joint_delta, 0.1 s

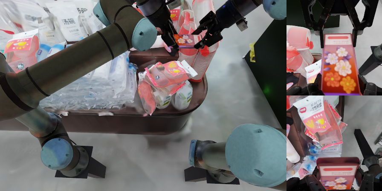R joints 80 -101 84 -66 -56 -102, 411 -171 594, 0 57 -82, -100 0 0, 67. L joints 37 -87 80 -114 -110 -148, 411 -91 589, 0 -58 -81, -100 0 0, 67. Camera -120 27 1046, 50 1 -86, 4 -100 1

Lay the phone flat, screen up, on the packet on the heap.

R500500500500500500466 L500500500500500500459
